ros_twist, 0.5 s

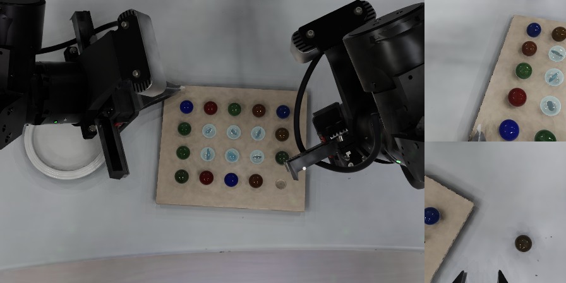R 383 -121 44, 38 17 -91, 43 -91 1, 21. L 430 51 17, 21 -82 -53, -97 -24 -1, 0. Camera 162 6 691, 30 0 -95, -3 -100 -1

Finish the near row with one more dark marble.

right_twist: {linear: {x: 0.022, y: -0.039, z: -0.004}, angular: {x: 0.00, y: 0.01, z: -0.12}}
right_gripper: {position: 0.021}
left_twist: {linear: {x: 0.000, y: 0.000, z: 0.000}, angular: {x: 0.00, y: 0.00, z: 0.00}}
left_gripper: {position: 0.000}
